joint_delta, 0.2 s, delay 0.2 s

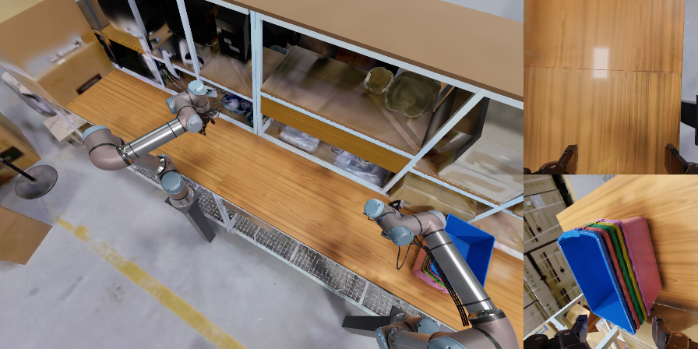R joints 134 -91 96 -69 -139 70, 334 -478 359, 32 -75 -58, 37 66 -65, 68. L joints 64 -114 109 -86 -91 -117, 346 680 322, 0 0 -100, -100 -4 0, 88. Camera -303 -58 1479, 41 25 -88, 51 -86 0

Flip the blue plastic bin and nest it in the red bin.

done
